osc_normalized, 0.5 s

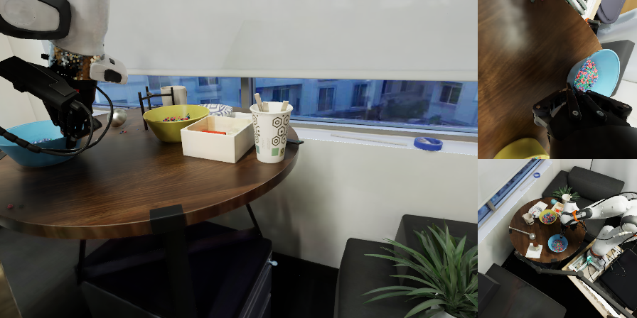R 295 169 48, -19 39 -90, -38 82 43, 4. Camera 152 -488 253, 65 63 -42, 69 -73 -3

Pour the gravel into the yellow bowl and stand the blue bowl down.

[0.012, -0.008, 0.212, 0.000, 0.000, 0.000, 1.00]
